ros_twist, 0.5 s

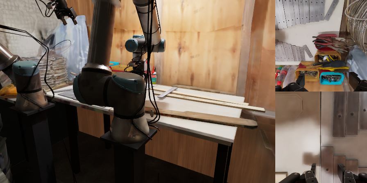R 509 -58 51, -1 0 -100, 2 100 0, 46. L 374 366 438, 49 -1 -87, -1 100 -1, 88. Camera -571 -664 385, 83 47 -29, 49 -87 0

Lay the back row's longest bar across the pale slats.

right_twist: {linear: {x: 0.000, y: 0.000, z: 0.000}, angular: {x: 0.00, y: 0.00, z: 0.00}}
right_gripper: {position: 0.046}
left_twist: {linear: {x: 0.000, y: 0.000, z: 0.000}, angular: {x: 0.00, y: 0.00, z: 0.00}}
left_gripper: {position: 0.088}
